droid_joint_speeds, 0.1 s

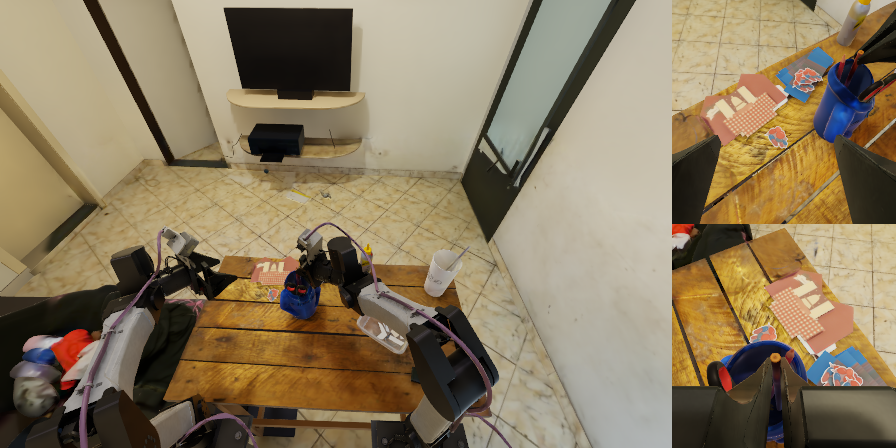R joints 33 95 58 17 -27 -8, 362 59 187, 46 84 -29, 87 -49 -2, 6. L joints 25 67 48 -12 64 21, 323 250 241, 73 -65 -22, -64 -76 12, 86. Camera -88 -64 832, 70 2 -71, 3 -100 0

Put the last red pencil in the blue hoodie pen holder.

[0.02, -0.02, -0.01, -0.01, 0.02, 0.00, 1.00, 0.00, 0.00, 0.00, 0.00, 0.00, 0.00, 0.00]
